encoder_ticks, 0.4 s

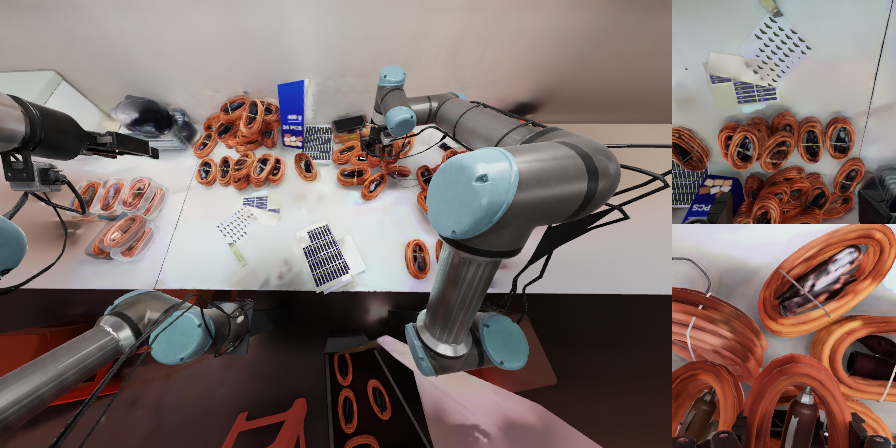R joints 99 -55 79 -114 -90 -4, 674 -148 87, -1 0 -100, -23 97 0, 66. L joints 72 -126 112 -103 -82 -15, 373 444 424, 48 0 -88, 1 100 0, 88. Camera 74 5 758, 38 1 -93, 1 -100 -1
3172,1428,2941,755,1024,1999,66,2872,609,3322,873,1115,1878,88

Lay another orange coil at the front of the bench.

3171,1412,2934,778,1024,1999,26,2872,609,3322,873,1115,1878,88
